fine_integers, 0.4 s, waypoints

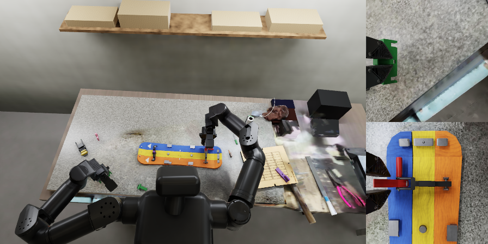R 492 -159 61, -4 0 -100, 1 100 0, 21. L 248 446 64, 16 17 -97, -75 66 -1, 10. Camera -151 -37 1344, 53 2 -85, 5 -100 0
49178,-15912,6124,-176,-31007,-6,2126,24824,44605,6439,-11998,26630,1285,1006

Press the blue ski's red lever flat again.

49517,-15940,8198,-210,-31317,23,0,24825,44590,6425,-12004,26622,1288,0
